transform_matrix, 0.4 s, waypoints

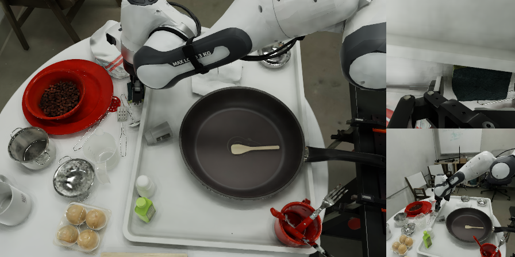R 793 -192 10, 20 4 -98, -21 98 0, 89. Camera 557 303 785, 6 -45 -89, -99 -13 -1
matrix: -0.958 -0.208 0.195 0.793 -0.204 0.978 0.039 -0.192 -0.199 -0.003 -0.980 0.010; gripper: 0.089

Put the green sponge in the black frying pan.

matrix: -0.958 -0.208 0.195 0.793 -0.205 0.978 0.039 -0.191 -0.199 -0.003 -0.980 0.010; gripper: 0.045
